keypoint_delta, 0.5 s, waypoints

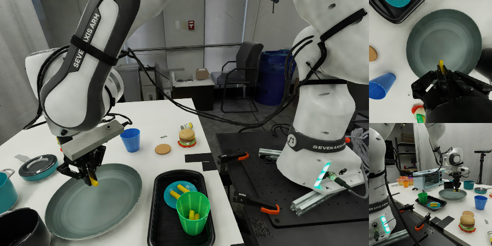R -286 383 382, -2 100 -1, -53 -2 -85, 12. Camera 449, -2 48 88, 100 4 0

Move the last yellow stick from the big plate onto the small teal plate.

R719482485500500491508501513
